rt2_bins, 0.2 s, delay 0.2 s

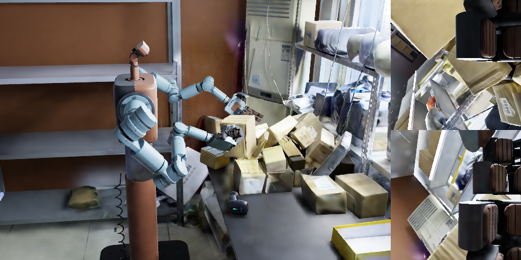R 476 -97 323, 40 60 70, -72 -27 64, 0, tips -72 -84 97, -68 -95 101, -40 -87 81, -14 -82 62, 5 -92 53. L 643 283 300, 15 -94 30, 51 -19 -84, 146, tips -81 47 121, -117 209 88, -92 222 82, -12 83 62, 8 92 54. Base. Head 0 50. Camera 39 -1875 966, 12 93 -34, 99 -13 0

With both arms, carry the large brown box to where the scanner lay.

0 128 128 128 128 128 128 255 128 128 128 128 128 128 128 128 128 128 128 128 128 128 128 116 96 139 136 117 108 2 128 128 128 128 128 128 128 128 128 128 128 128 128 128 128 128 128 127 128 128
